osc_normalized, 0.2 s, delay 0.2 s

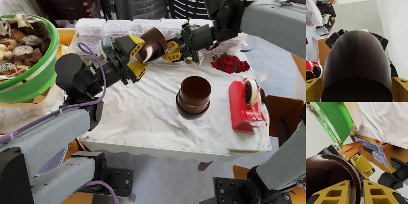R 314 48 261, -8 91 -40, -37 -40 -83, 10. L 284 108 281, 63 -76 16, -19 4 98, 71. Camera -75 31 570, 57 9 -82, 10 -99 -4

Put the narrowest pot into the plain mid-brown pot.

[0.007, 0.001, -0.007, -0.003, 0.015, -0.001, 1.00, -0.001, 0.006, 0.007, -0.015, -0.001, 0.015, -0.90]
